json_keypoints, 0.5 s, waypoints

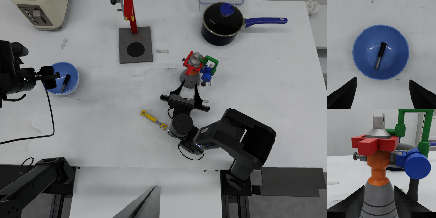R 309 -130 82, 97 -26 -2, -26 -97 1, 38. L 272 330 186, 50 4 -87, 12 -99 2, 59. Camera -10 -33 769, 31 -1 -95, 1 -100 1
{"right": {"points": [193.3, -99.2, 84.5, 316.7, -102.4, 81.8, 301.7, -158.4, 82.5]}, "left": {"points": [212.9, 324.5, 290.3, 277.3, 290.5, 187.0, 267.5, 369.2, 185.4]}}

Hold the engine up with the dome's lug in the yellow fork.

{"right": {"points": [218.9, -98.2, 81.5, 342.2, -104.2, 81.8, 325.8, -159.9, 81.7]}, "left": {"points": [212.2, 324.5, 291.6, 277.0, 290.3, 188.5, 266.8, 369.3, 186.7]}}
